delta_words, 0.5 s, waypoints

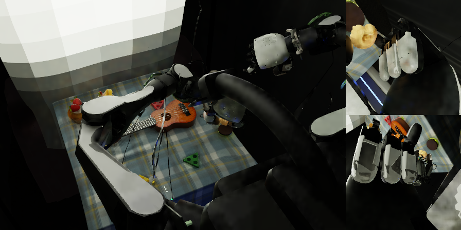R 283 703 855, -1 100 0, 100 1 -3, 56, tips 40 115 72, 44 38 85, 26 79 3, 39 82 -12, 57 74 -22. L 157 801 724, -1 100 1, 98 2 -19, 28, tips 24 -99 80, 24 -49 85, 19 -76 14, 35 -75 4, 52 -75 -7. Camera 857, 0 73 69, 100 0 0

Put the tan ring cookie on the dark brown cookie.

R tipaway 0 open 5t500500500i500501500 L right 12 down 4 away 9 tipaway 0 close 6t500500500i500500500
